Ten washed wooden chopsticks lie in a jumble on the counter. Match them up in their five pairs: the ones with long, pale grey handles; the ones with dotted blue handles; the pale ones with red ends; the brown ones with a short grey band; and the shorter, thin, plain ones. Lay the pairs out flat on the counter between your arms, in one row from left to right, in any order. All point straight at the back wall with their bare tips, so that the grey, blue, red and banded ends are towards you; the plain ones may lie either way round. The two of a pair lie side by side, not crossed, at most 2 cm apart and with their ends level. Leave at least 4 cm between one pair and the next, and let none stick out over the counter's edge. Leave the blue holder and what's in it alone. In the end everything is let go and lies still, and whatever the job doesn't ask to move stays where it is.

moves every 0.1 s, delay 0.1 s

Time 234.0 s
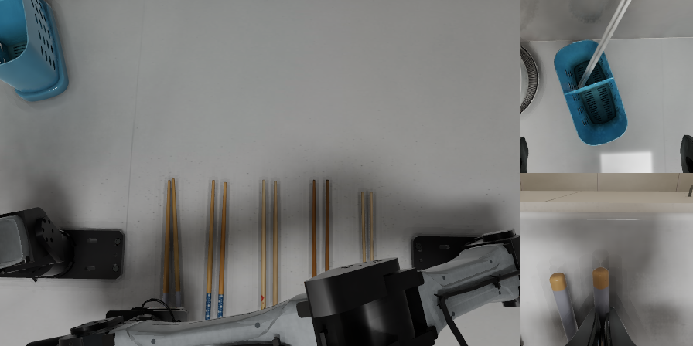C579 R466677225505600502400505501006 L416606322503589545600499494098

R495497499500500504500
R495498499500500504500
R495498500500500503500
R495498499500500503500
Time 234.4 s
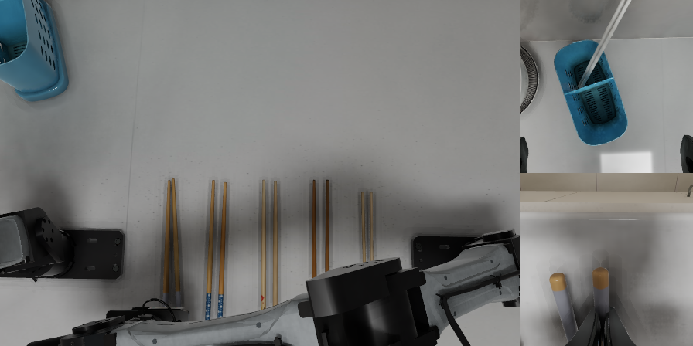C579 R466677225505600502400505501006 L416606322503589545600499494098

R495498499500500503500
R495498500500500503500
R495498500500500503500
R495498500500500503500
R495498500500500503500
R495498500500500503500
R495498500500500503500
R495498500500500503500
R495498500500500503500
R495498500500500503500
R495498499500500503500
R495498499500500503500
R495498499500500503500
R495498499500500503500
R495498500500500503500
R495498500500500503500
R494498499500500503500
R493498499500500503500
R493498499500500503500
R492498499500500503500
R493498499500500503500
R492498499500500503500
R494498500
R498498500
hold
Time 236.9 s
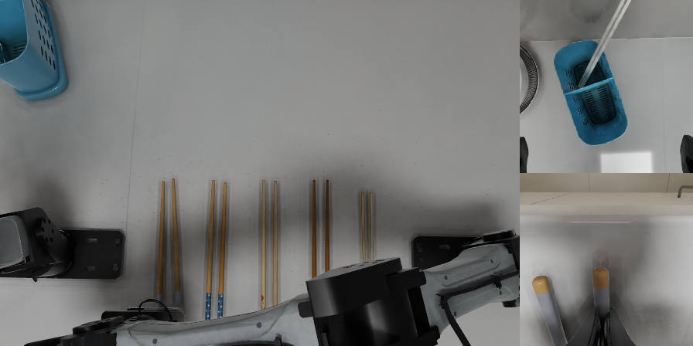C579 R463677225501600501400501501006 L416606322503589545600499494098

hold
hold
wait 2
R501498500
R502499501
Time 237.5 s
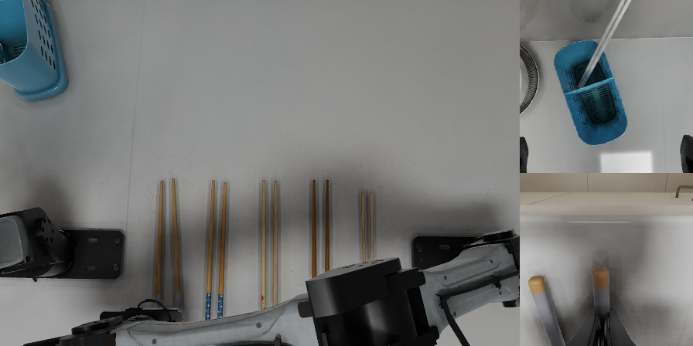C579 R463676225500600501400500501006 L416606322503589545600499494098

R502500500
hold
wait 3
R502500500
R503500500
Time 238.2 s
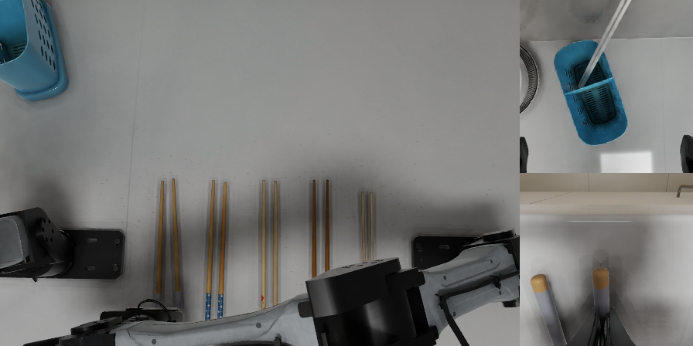C579 R463676225501600501400501501006 L416606322503589545600499494098

R503499500
R503499500
R503499500
R503500500
R503500500
R502499500
R502499500
R502498500
R502498500500499500500
R502497500500498500500
R502497500500497500500
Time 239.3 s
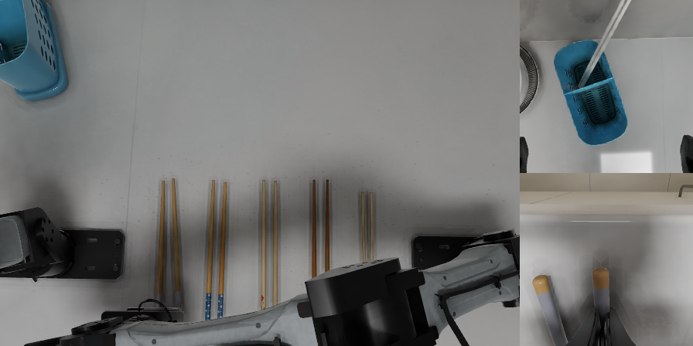C579 R463677225502600502400502501006 L416606322503589545600499494098

R502496500500496500500
R502496500500497500500
R502496500
R501496500
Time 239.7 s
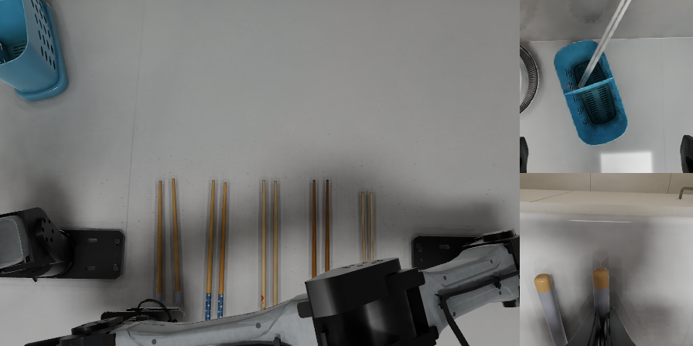C579 R463677225502600502400502498006 L416606322503589545600499494098

R501496500
R501496500
R501496500
R501496500
R501496500
R501496500
R501496500
R501497500
R501497500
R500497500
R501497500
R501497500
R500497500
R500497500
R500496500
R500495500
R500494500
R500494500
R500494500
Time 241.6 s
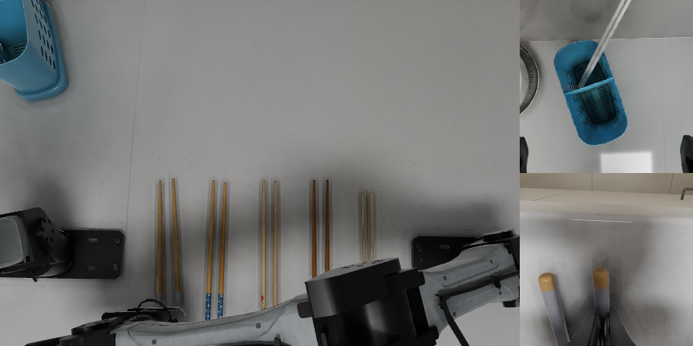C579 R464677225503600502400503497006 L416606322503589545600499494098

R499494500
R498494500
R498494500
R498494499
R498494499
R498494499
R498494500
R498494500
R498494500
R498494500
R498494500
R498495500
R498495500
R498495500
R498495500
R498495500
R497495500
R496495500
R497496500
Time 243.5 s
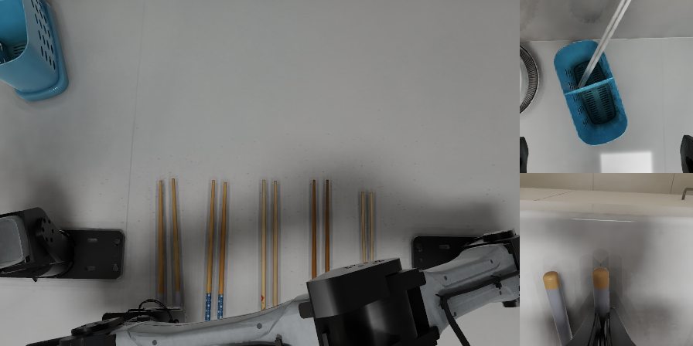C579 R464676225503600502400503497006 L416606322503589545600499494098

R497497500
R498498500
R498498500
R498498500
R498498500
R498498500
R498498500
R498499500500499501500
R498499500
R499500501500498501500
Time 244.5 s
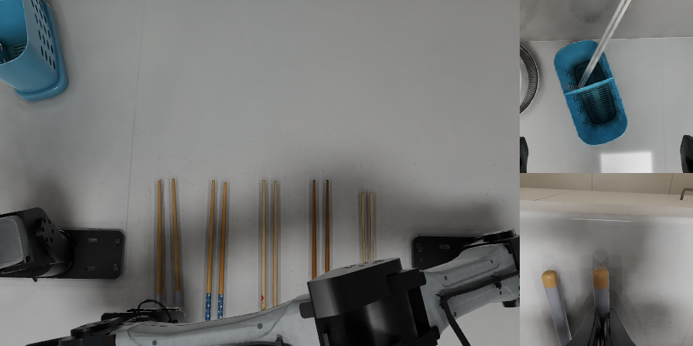C579 R464676225502600502400502497006 L416606322503589545600499494098

hold
hold
hold
hold
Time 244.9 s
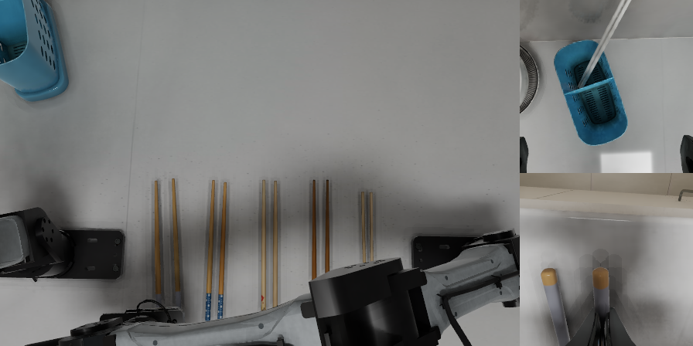C579 R464675225501600502400502495006 L416606322503589545600499494098

hold
hold
hold
hold
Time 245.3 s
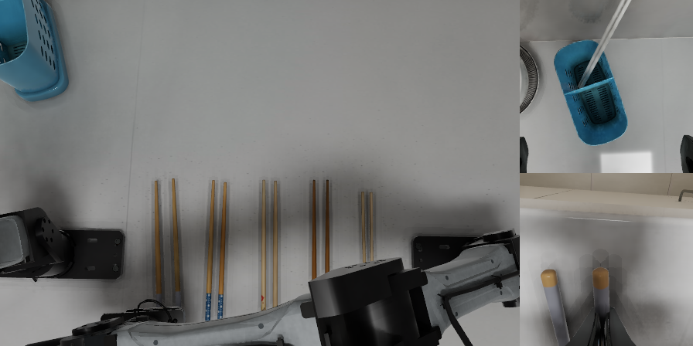C579 R464676225501600502400502495006 L416606322503589545600499494098

hold
R500500500500500500514
R500500500500500500506
hold
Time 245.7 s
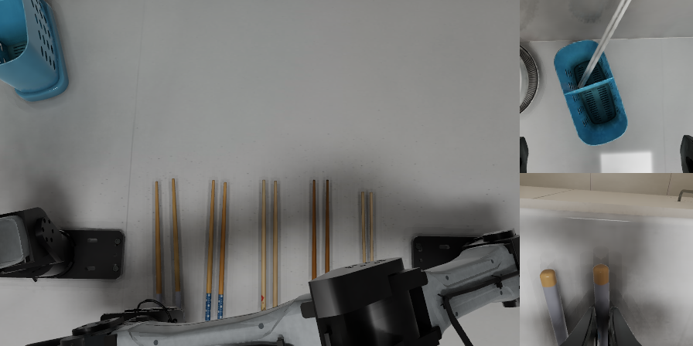C579 R464676225501600502400501495013 L416606322503589545600499494098

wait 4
R499498500
R497496500499500501500
R497488500
R498481500
R498468499
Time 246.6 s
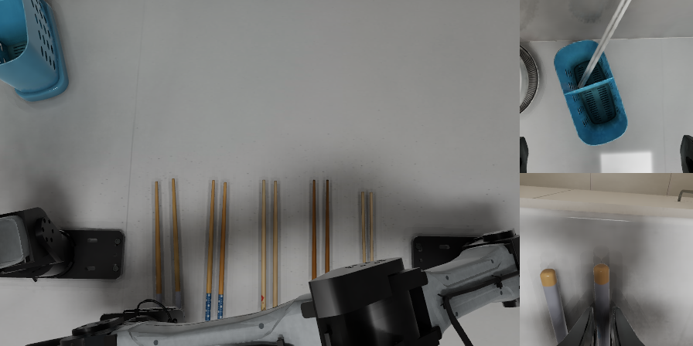C579 R464675225501600502400501495013 L416606322503589545600499494098

R500459500
R510455509500505500500
R521455517500508498500
R532464526500510497500
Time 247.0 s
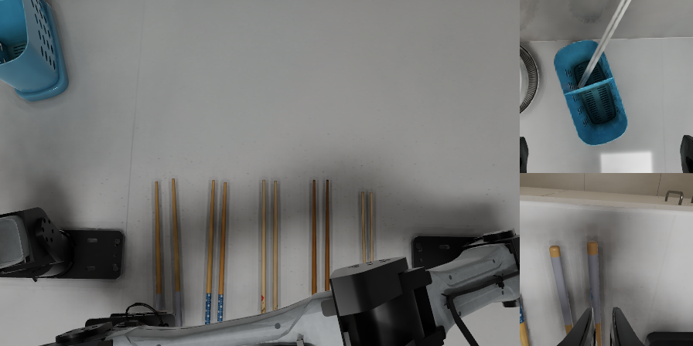C579 R463664225498600501400498495013 L416606322503589545600499494098

R535474532500512496500
R536485535500512496500
R522493523500509497500
R521498522499509498500
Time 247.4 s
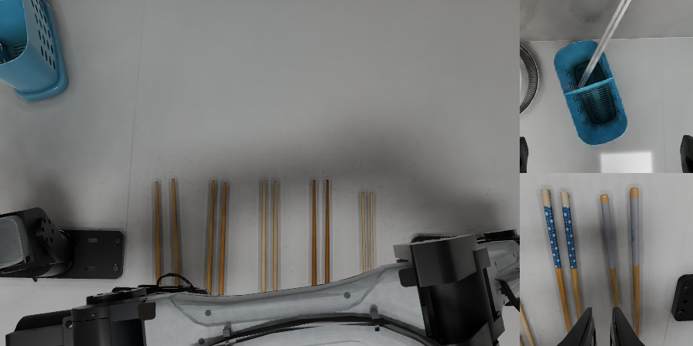C579 R474653234500600502400500505013 L416606322503589545600499494098

R522500523499509499500
R530500529499510499500
R519497524499509501500
R516497523499508502500
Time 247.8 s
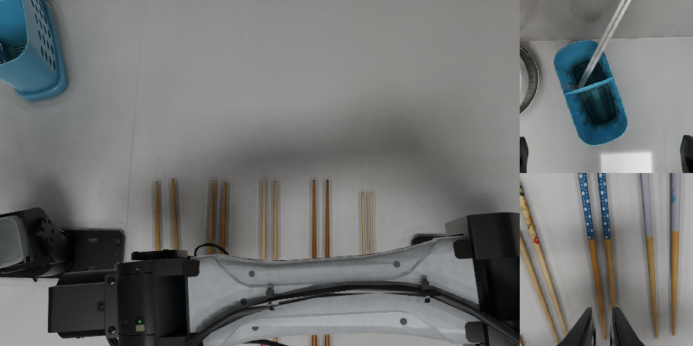C579 R483652242502600502401502512013 L416606322503589545600499494098

R517501523499508501500
R526505528499509499500
R519503523499508500500
R518502523499508501500
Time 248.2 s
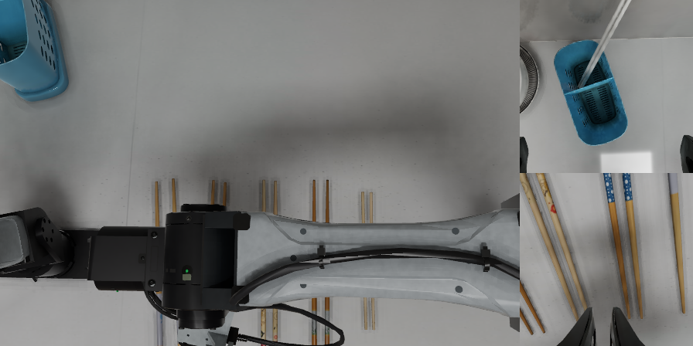C579 R491652250502600501402502521013 L416606322503589545600499494098

R519502523499507501500
R526504528499508500500
R519502523499506500500
R519502523499506500500
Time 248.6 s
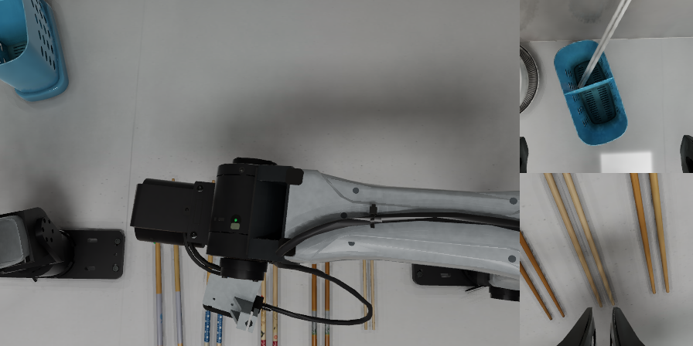C579 R500651259501600501404501530013 L416606322503589545600499494098

R520503523499505500500
R528504527499507499500
R521503522499505499500
R520502522499505500500
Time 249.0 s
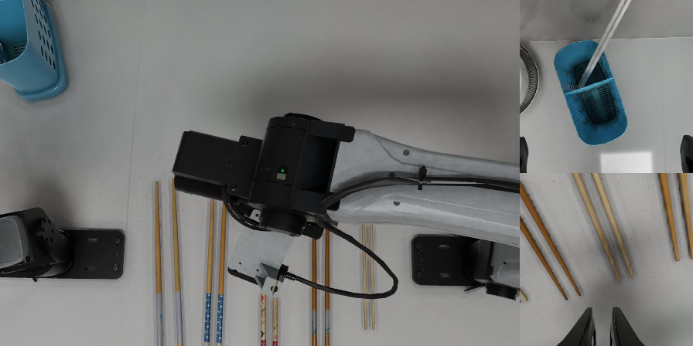C579 R508651267501600501407500537013 L416606322503589545600499494098

R522503524499505499500
R528504528498506499500
R521503522498505499500
R521503521498504499500
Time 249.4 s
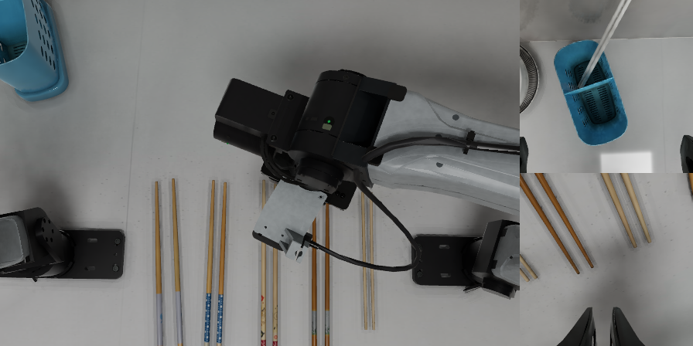C579 R516651275501600502410500544013 L416606322503589545600499494098

R523504522498504499500
R526504524498505499500
R521503520498505499500
R516503515498503499500
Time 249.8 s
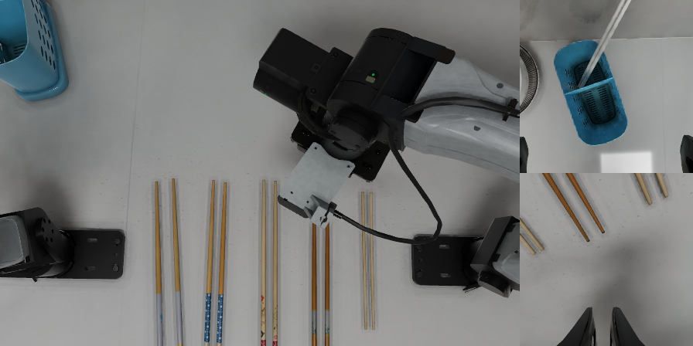C579 R524651283501600502414500551013 L416606322503589545600499494098

R514504512498503499500
R514504512498504499500
R512503511498504499500
R509503509498503499500
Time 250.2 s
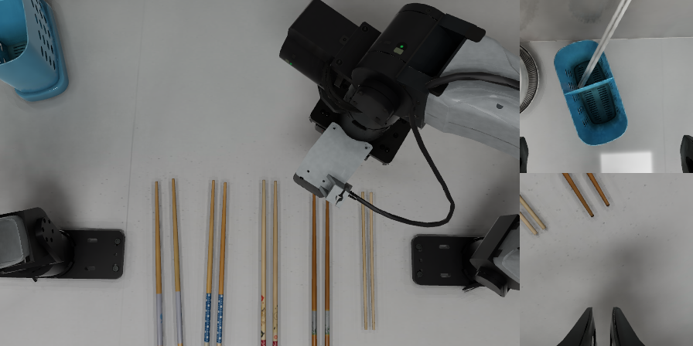C579 R529651288501600502416500554013 L416606322503589545600499494098

R508504506498502499500
R507504505497502499500
R506504505498502499500
R506503505498503499500
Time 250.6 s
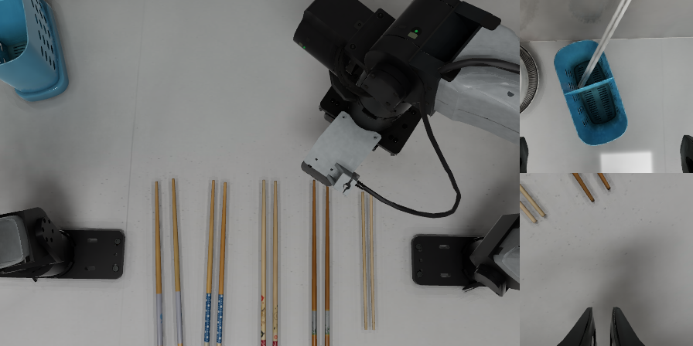C579 R532651290501600502418500557013 L416606322503589545600499494098

R506503505498504499500
R505503503498503499500
R503503501498502499500
R501503500
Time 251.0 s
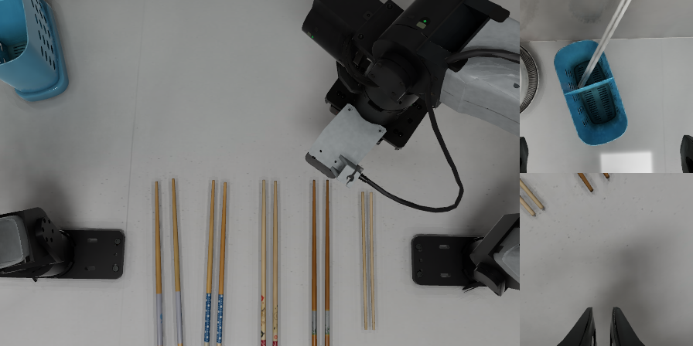C579 R533651292501600502419500559013 L416606322503589545600499494098

R501504499
R501504499
R501504499
R501504500
R501504500
R500503498497504499540
R498503497497508499540
R492503492497516499527
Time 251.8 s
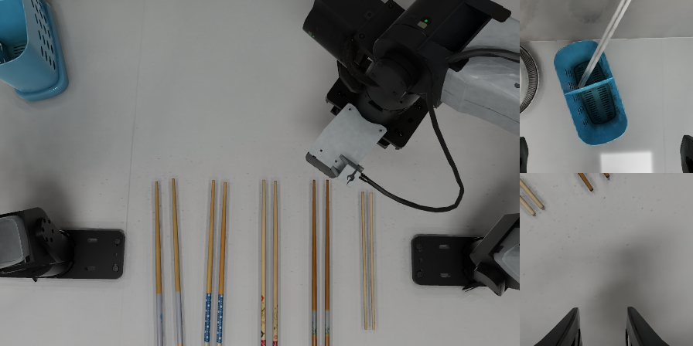C579 R533651292501600502420500560041 L416606322503589545600499494098

R486503487497523500506
R480503482497528500500
R475503478497530499500
R473503478497532499500
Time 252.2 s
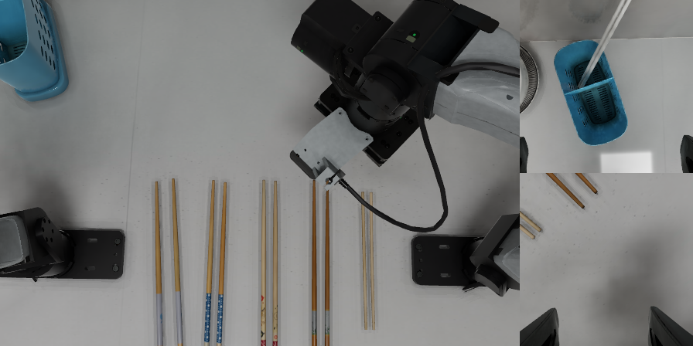C579 R530651288501600501432499573057 L416606322503589545600499494098

R471503479498534500500
R471502479498535500500
R470501479498535500500
R469501480498535500500
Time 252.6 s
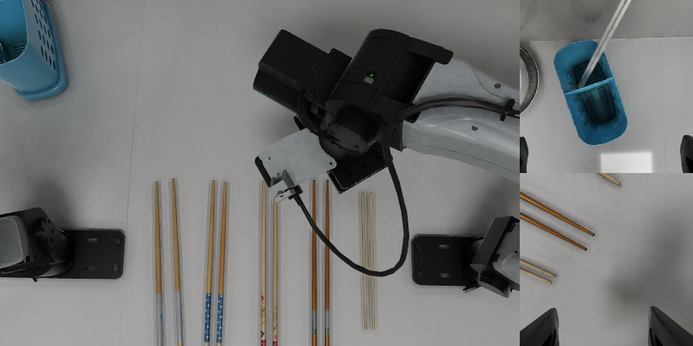C579 R523651281501600501454500589057 L416606322503589545600499494098

R469501480498535500500
R470501479498535500500
R471501478498535500500
R471502478498535500500
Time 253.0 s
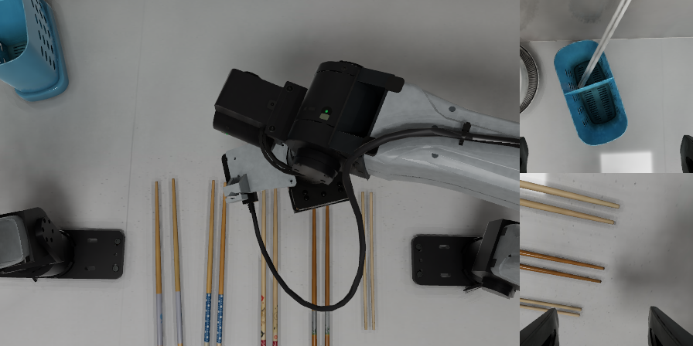C579 R514651275501600501482499598057 L416606322503589545600499494098

R471502478498535500500
R470502478498535500500
R469502477498535500500
R470503477498535499500
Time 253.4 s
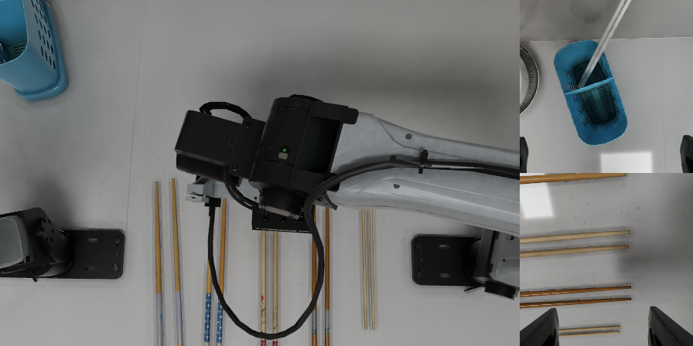C579 R506651269500600501511499599057 L416606322503589545600499494098

R470503477498534499500
R471504477498534499500
R471503477498534499500
R471504476498534499500
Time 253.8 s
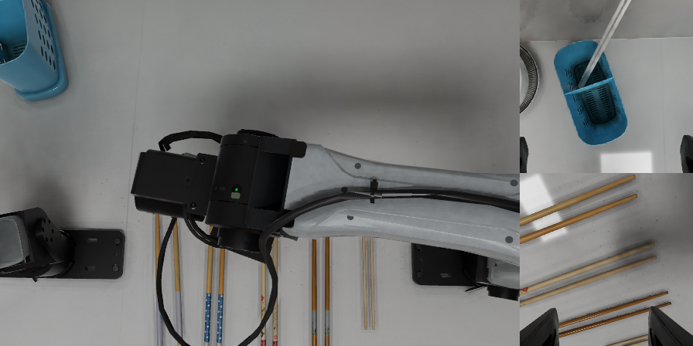C579 R498651262500600500540500592057 L416606322503589545600499494098

R471504476498534499500
R472505476498534499500
R472505476498534499500
R472505477499534498500
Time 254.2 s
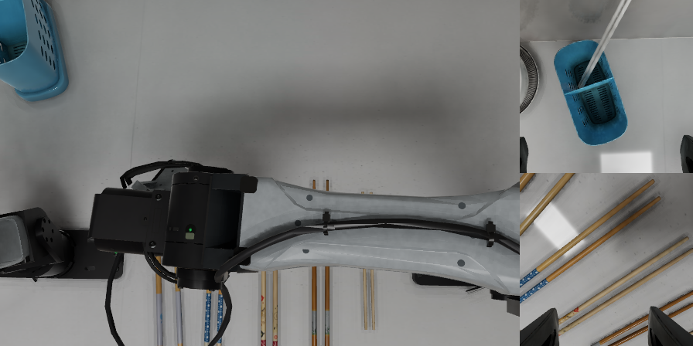C579 R489651255499600500565501576057 L416606322503589545600499494098

R472505477499534498500
R473506476499534498500
R475507476499533497500
R476509477499533497500
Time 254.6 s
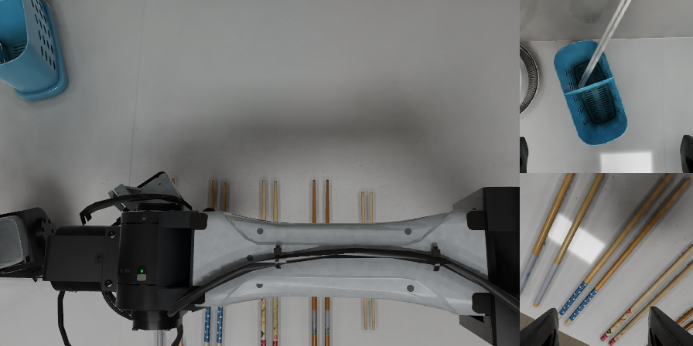C579 R480650248498600499584503554057 L416606322503589545600499494098

R475512477499533497500
R477520478499533497500
R478525479500532497500
R486523484500525496500
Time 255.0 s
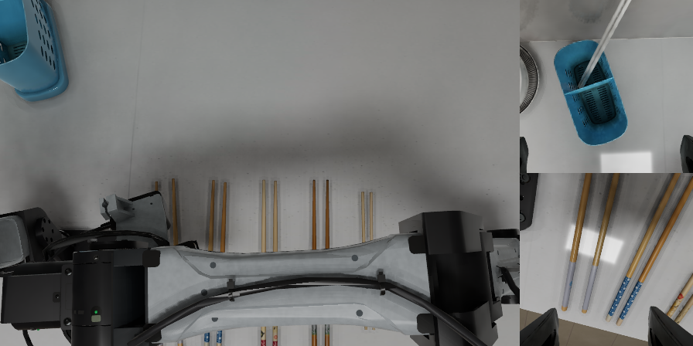C579 R472652241497600499596503528057 L416606322503589545600499494098

R489525489500522497500
R491524492500519497500
R490525493500517498500
R491525493500513498500
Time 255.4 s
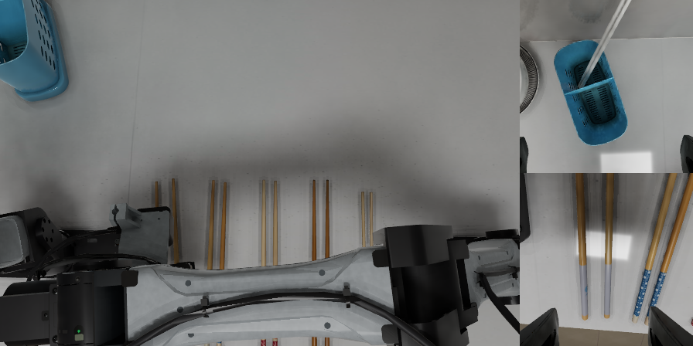C579 R470656238499600499600501508057 L416606322503589545600499494098

R491524494500509499500
R493521495500506499500
R495522496500504499500
R498525496501503498500
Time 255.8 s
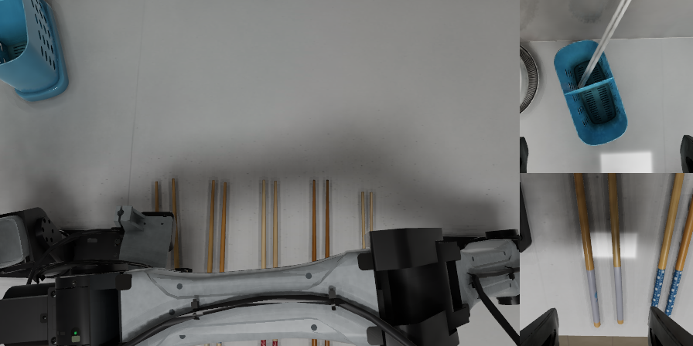C579 R468659237498600499600502500057 L416606322503589545600499494098

R498525496501503497500
R497522496501502498500
R497521497
R498520498
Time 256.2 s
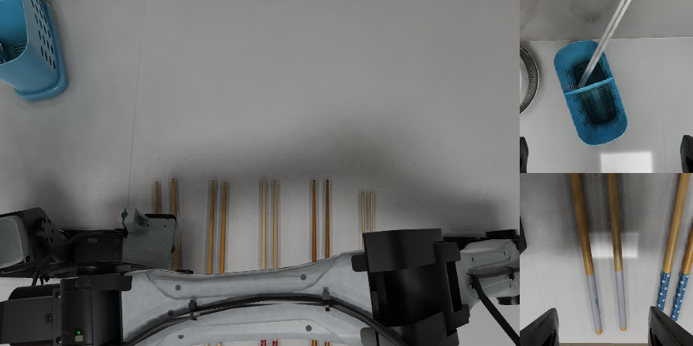C579 R467662237498600499600502498057 L416606322503589545600499494098

R499518498501501497500
R498515498
R499515498501501497500
R499515498501501497500
R499515498501501497500
R499515498501501497500
R499515498501501497500
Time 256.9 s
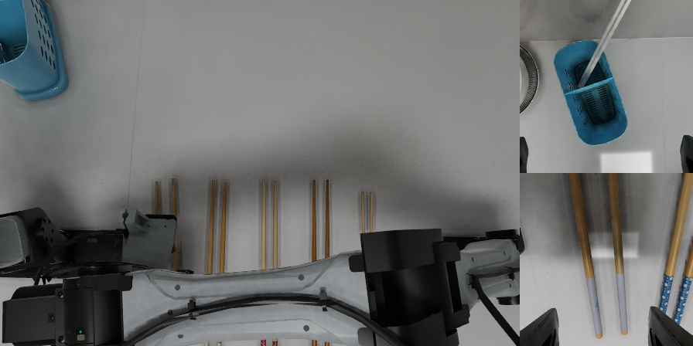C579 R467663237498600499600502498057 L416606322503589545600499494098

R499513498
R498506498
R497499499
R497497500
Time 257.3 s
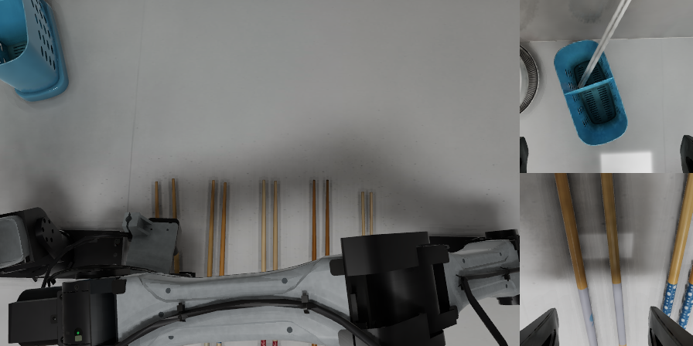C579 R468668236502600499600498497057 L416606322503589545600499494098

R497496501
R497497501
R497497501
R497497501
R497497501
R497497501
R497497501
R498498501
hold
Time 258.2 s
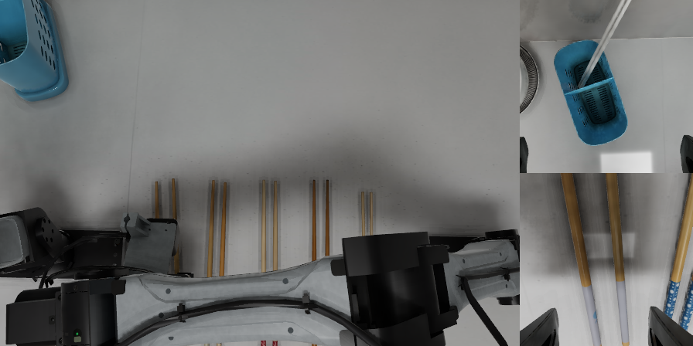C579 R467667236500600499600500497057 L416606322503589545600499494098

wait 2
R500502501
R500504501
R499511501
R500516501
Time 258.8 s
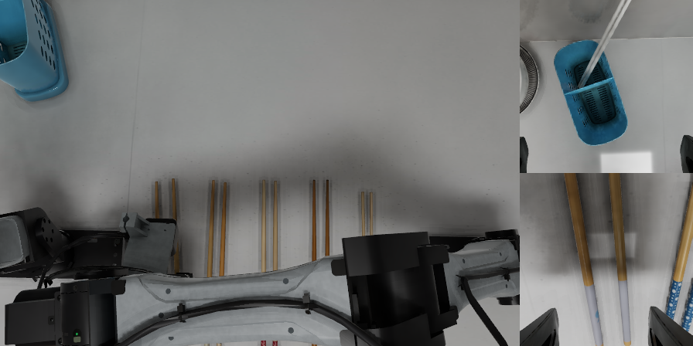C579 R467667236500600499600500497057 L416606322503589545600499494098

R501519501
R503521501
R503519501
R503517501
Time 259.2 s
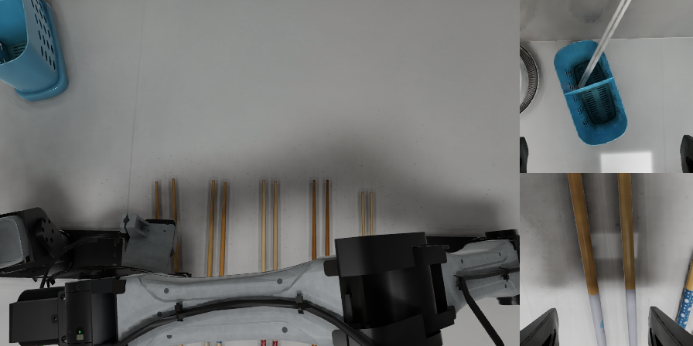C579 R466671236499600499600501497057 L416606322503589545600499494098

R503516501
R503515501
R504515501
R504515501
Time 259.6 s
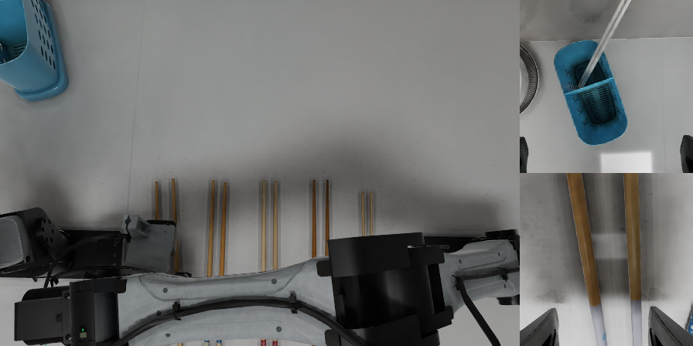C579 R465673236498600499600502497057 L416606322503589545600499494098

R505513501
R505511501
R505509501
R505508501
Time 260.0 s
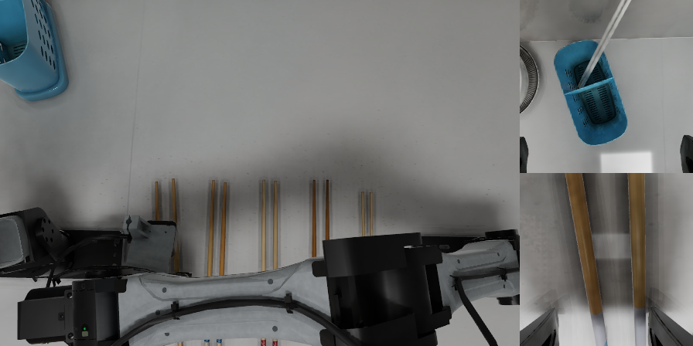C579 R465675236498600499600502497057 L416606322503589545600499494098

R506508501
R506507501
R506507501
R506507501
R506507501
R506507501
R506507501
R506507501
R505506501
R503504501
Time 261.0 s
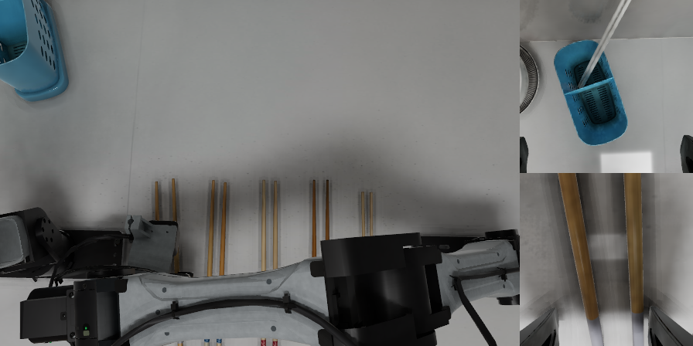C579 R466676236499600499600501497057 L416606322503589545600499494098

R502502500
hold
R501501500500500500495
R501500500500500500495
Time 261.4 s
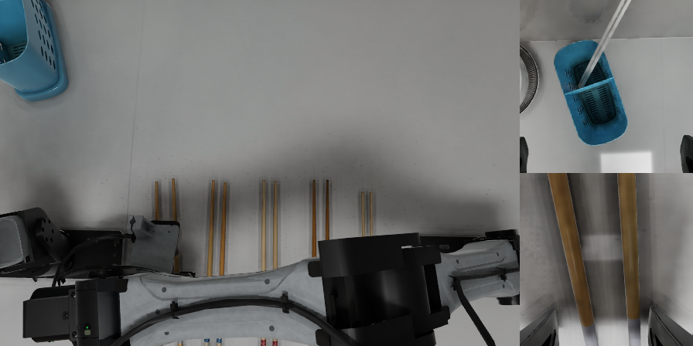C579 R466677236500600500600500497056 L416606322503589545600499494098

R501500500500500500495
R502500500500500500495
R502500500500500500495
R502500500500500500495
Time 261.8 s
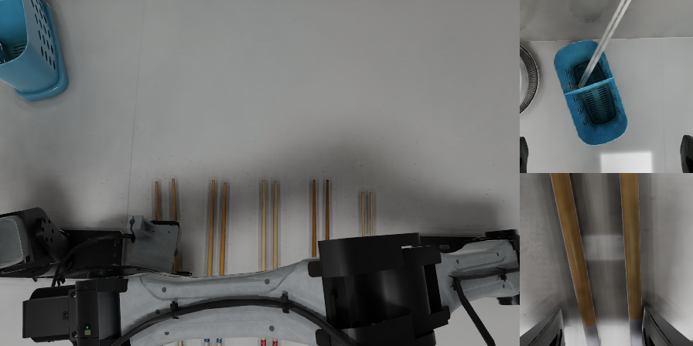C579 R466677236500600500600500497049 L416606322503589545600499494098

R502500500500500500495
R502500500500500500495
R501500500500500500495
R501500500500500500495
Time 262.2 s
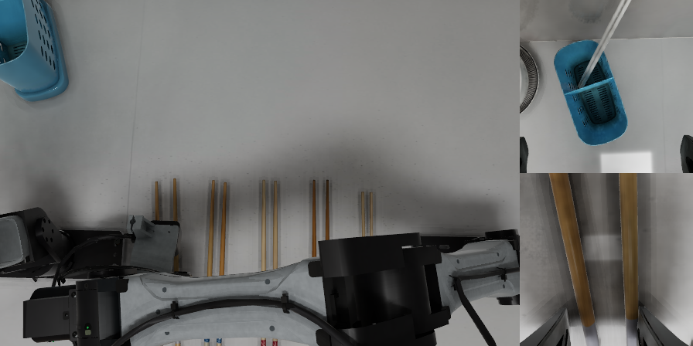C579 R466677236500600500600500497043 L416606322503589545600499494098

R501500500500500500495
R501500500500500500495
R501500500500500500495
R501500500500500500495
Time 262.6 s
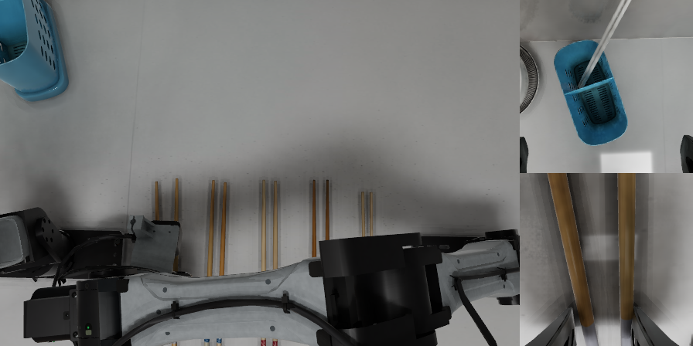C579 R466677236500600500600500497036 L416606322503589545600499494098

R501500500500500500495
R501500500500500500495
R500500500500500500495
R500500500500500500495
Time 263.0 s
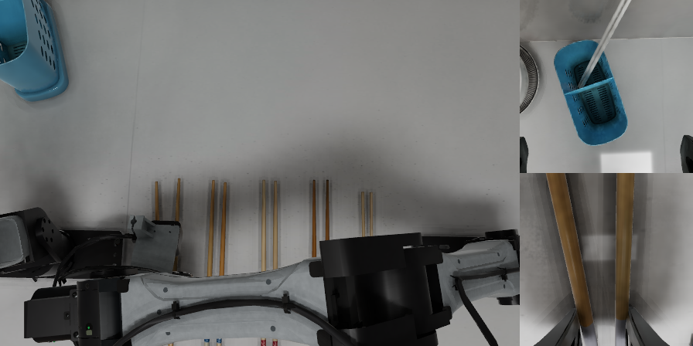C579 R466677236500600500600500497029 L416606322503589545600499494098

R500500500500500500495
R500500500500500500495
R500500500500500500495
R500500500500500500495
